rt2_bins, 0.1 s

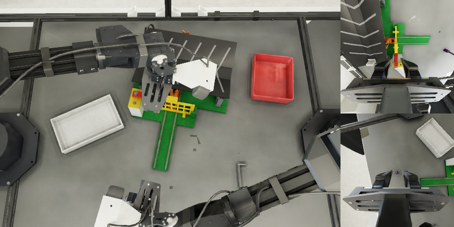R -165 106 94, 14 56 -81, 97 -24 0, 35. L 113 31 131, -1 3 -100, -98 19 1, 36. Camera -146 -1 780, 30 0 -95, -1 -100 0

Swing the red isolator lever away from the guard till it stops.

0 128 129 122 128 128 128 114 128 128 124 128 128 128 108
